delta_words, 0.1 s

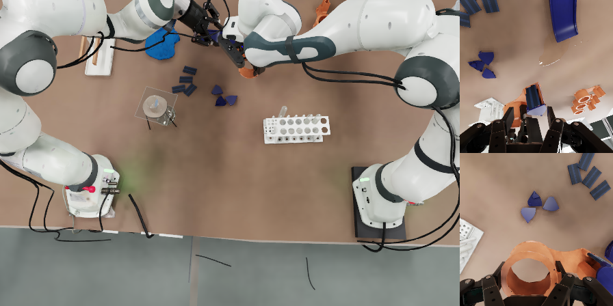R 65 998 583, 0 100 -2, -58 2 82, 78. L -44 933 658, 62 78 -5, 31 -19 93, 55. Camera 1154, -1 97 25, 100 1 0

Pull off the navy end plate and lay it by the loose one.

R left 5 down 2 near 2 tipaway 0 close 39 L right 11 down 11 near 2 tipaway 0 close 1
